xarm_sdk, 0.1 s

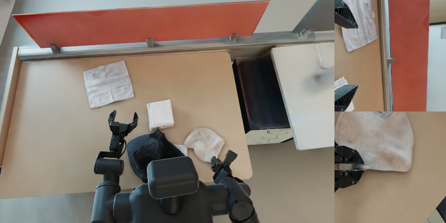R 195 -296 138, 46 -9 -88, -52 -83 -19, 13. L 480 213 337, 95 -17 -26, -17 -99 2, 108. Camera 47 8 1441, 34 -2 -94, -6 -100 0
right.set_servo_cartesian([194.6, -296.1, 137.9, -167.8, -25.7, -37.4])
right.set_gripper_position(106)
left.set_servo_cartesian([480.0, 212.7, 336.8, 175.4, -74.9, -5.2])
left.set_gripper_position(850)

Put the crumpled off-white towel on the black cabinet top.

right.set_servo_cartesian([192.9, -296.7, 159.0, -169.0, -28.3, -35.9])
right.set_gripper_position(0)
